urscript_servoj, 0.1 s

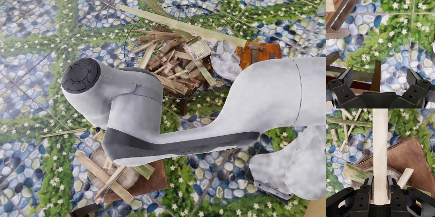R joints 2 11 29 -94 -5 105 55, 547 15 391, 3 2 -100, -93 -37 -4, 19. L joints -1 -41 -1 -154 1 111 44, 322 274 317, -2 2 -100, -100 2 2, 85. Camera 321 63 987, 24 -30 -92, -80 -60 -2
servoj([0.0371, 0.1851, 0.5019, -1.6466, -0.0926, 1.8412, 0.9613]) # right
rq_move(197) # right
servoj([-0.0194, -0.7168, -0.0107, -2.6840, 0.0128, 1.9437, 0.7680]) # left
rq_move(0) # left

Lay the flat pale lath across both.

servoj([0.1210, 0.2209, 0.5068, -1.6704, -0.1657, 1.9539, 1.2509]) # right
rq_move(255) # right
